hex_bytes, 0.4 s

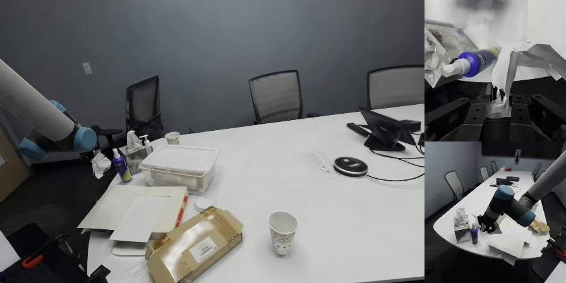R -546 438 812, 7 90 42, -16 43 -89, 5. Camera 640, -5 45 89, 99 10 0

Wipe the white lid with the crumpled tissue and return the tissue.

8677737227F380D7FAFFA
